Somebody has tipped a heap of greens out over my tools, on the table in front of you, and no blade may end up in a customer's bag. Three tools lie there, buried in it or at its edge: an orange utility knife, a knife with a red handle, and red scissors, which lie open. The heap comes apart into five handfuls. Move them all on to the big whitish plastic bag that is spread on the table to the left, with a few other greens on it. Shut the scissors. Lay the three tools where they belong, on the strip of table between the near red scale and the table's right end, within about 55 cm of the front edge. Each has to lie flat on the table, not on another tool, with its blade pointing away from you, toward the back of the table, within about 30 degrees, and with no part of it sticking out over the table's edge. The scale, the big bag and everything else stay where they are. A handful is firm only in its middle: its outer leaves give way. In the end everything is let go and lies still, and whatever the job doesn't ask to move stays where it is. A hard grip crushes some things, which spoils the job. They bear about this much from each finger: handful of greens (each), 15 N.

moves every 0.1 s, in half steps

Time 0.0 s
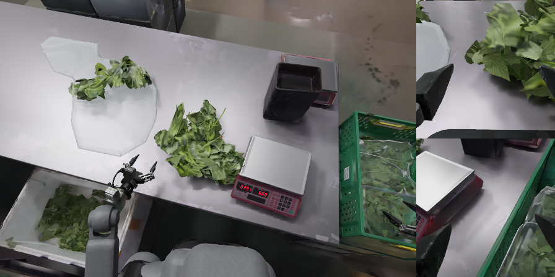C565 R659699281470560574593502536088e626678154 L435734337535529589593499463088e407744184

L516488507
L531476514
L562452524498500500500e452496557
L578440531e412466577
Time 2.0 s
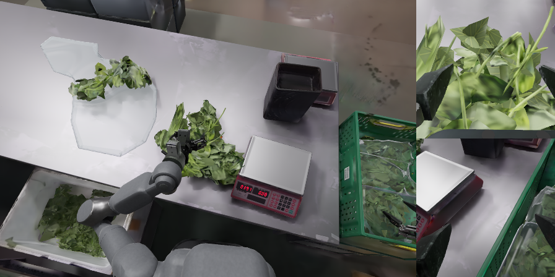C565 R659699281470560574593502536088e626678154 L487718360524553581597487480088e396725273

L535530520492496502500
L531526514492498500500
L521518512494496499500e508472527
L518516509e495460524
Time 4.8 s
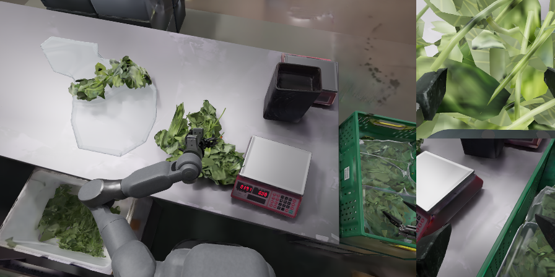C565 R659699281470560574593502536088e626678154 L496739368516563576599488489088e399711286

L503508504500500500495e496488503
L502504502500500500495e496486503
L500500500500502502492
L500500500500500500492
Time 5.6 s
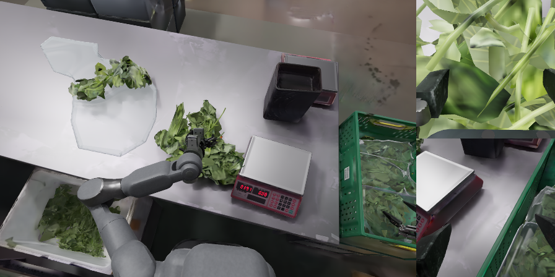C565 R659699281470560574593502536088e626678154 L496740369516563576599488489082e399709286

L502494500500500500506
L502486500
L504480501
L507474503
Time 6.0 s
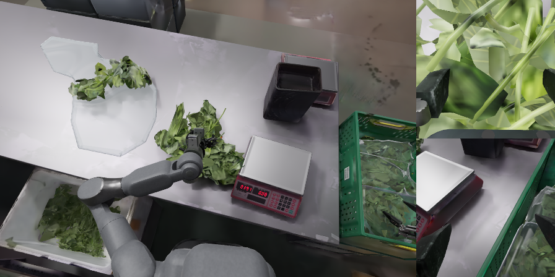C565 R659699281470560574593502536088e626678154 L497739368516564575599489489082e400708287

L505478505e499480506
L501484506e496482503
L498492502
L498496502
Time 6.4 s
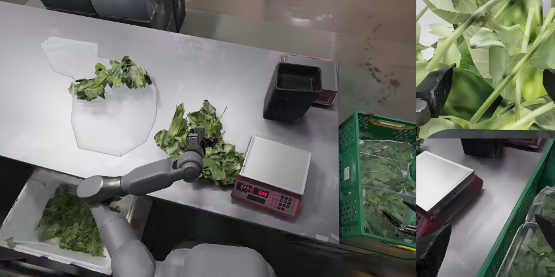C565 R659699281470560574593502536088e626678154 L497737368516563576599488488082e400706288

L498496502
L498496502
L498496502
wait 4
L507492507491508506504
L513484514484516511500
L515470525482518512500
L512470528482518512500e517424531
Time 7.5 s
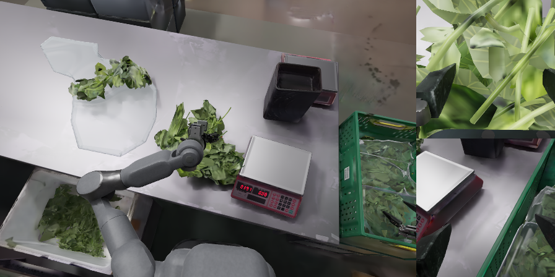C565 R659699281470560574593502536088e626678154 L500735370520573565597493478082e402700292

L509464525486514509500e511414526
L500458522490510510500
L501442514491508508500
L498426511493506507500
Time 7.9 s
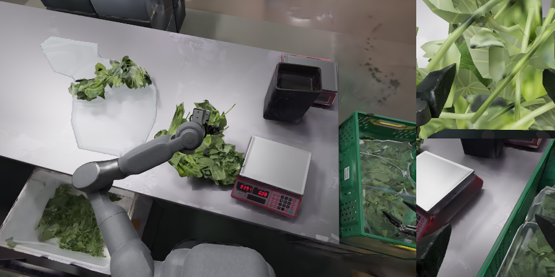C565 R659699281470560574593502536088e626678154 L501726373520580557596497471082e405684295

L497410513495504505500e510412508
L498406513495506503500e502356491
L491410514495506507500
L481412516496504509500
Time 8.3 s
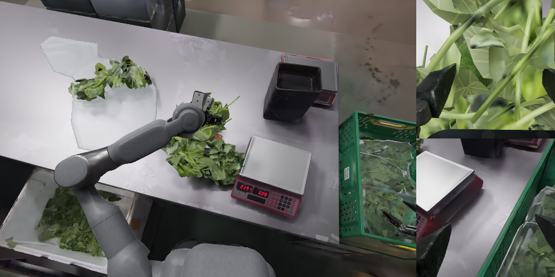C565 R659699281470560574593502536088e626678154 L503709373523583551594496465082e408656292

L463414518496504511500
L439416521497504513500
L404440521494498511500e688246319
L365440527498492511500e671314337
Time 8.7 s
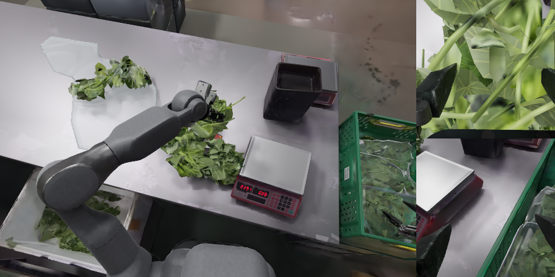C565 R659699281470560574593502536088e626678154 L503703371524587543590497457081e425616273

L366438533504486507500e611388382
L379448529506486507500e570440423
L409488512501494504500
L419520502
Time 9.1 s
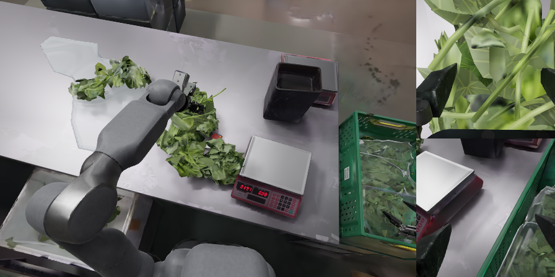C565 R659699281470560574593502536088e626678154 L483696376519587546592500462080e437604259

L422526499496498501504
L430526496494498501500
L428526496
L424528497496498503500
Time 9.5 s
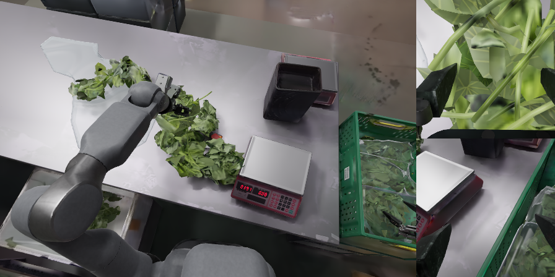C565 R659699281470560574593502536088e626678154 L469701375518588544592500462080e430605259

L426526499
L430526498496500501500e491502498
L428526498e502498500
L420524500496498503500
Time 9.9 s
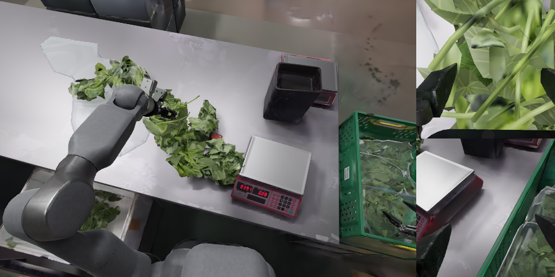C565 R659699281470560574593502536088e626678154 L456706374518589542592500461080e427606258

L421522502496498503500
L425524501e493506506
L428526498496496501500e497504507
L420526500495496503500
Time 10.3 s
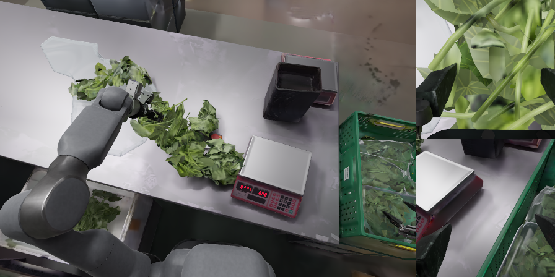C565 R659699281470560574593502536088e626678154 L442710374517590540592500461080e423608259

L423524501
L425524501496498501500
L427524501
L427522501498498502500
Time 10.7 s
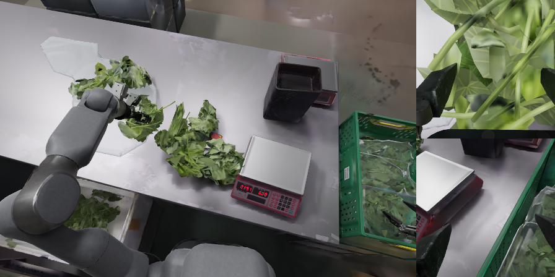C565 R659699281470560574593502536088e626678154 L428715374516591538592500461080e417611260

L424524499496498503500
L425524501
L423524501498498500500
L424524499496498501500
